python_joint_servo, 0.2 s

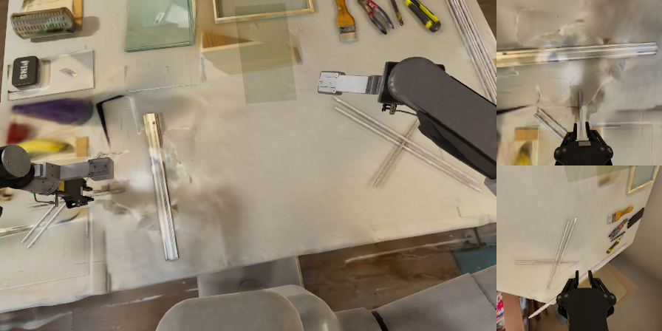R joints 152 56 -142 -107 8 60 76, 450 -389 200, 38 -42 -83, 81 -28 51, 22. L joints -129 75 135 -99 -18 19 -79, 378 373 24, 0 -9 -100, -100 -1 0, 21. Camera 154 -23 796, 29 -4 -96, -16 -99 -1
right.servo_j([2.654, 0.984, -2.470, -1.870, 0.134, 1.050, 1.331])
right.gripper.move(0.022)
left.servo_j([-2.244, 1.304, 2.362, -1.729, -0.307, 0.332, -1.382])
left.gripper.move(0.021)

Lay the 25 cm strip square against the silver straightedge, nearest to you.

right.gripper.move(0.021)
left.servo_j([-2.229, 1.306, 2.364, -1.728, -0.304, 0.329, -1.365])
